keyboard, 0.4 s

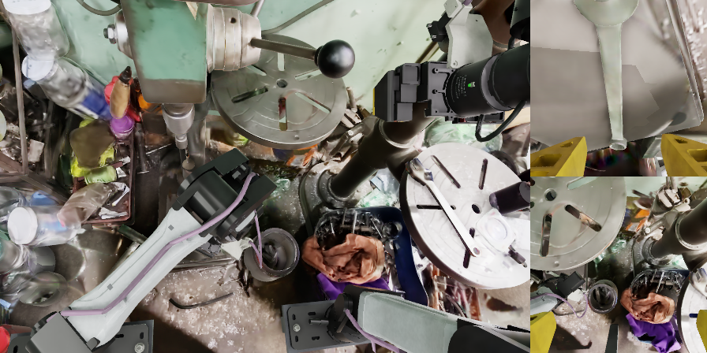R 274 314 281, -4 88 47, 99 -2 11, 94. L -1 906 228, -32 94 12, -35 0 -94, 49. Camera 1013, 17 89 43, 98 -19 0

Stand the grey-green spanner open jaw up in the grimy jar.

L> a1 f26 w7 x1
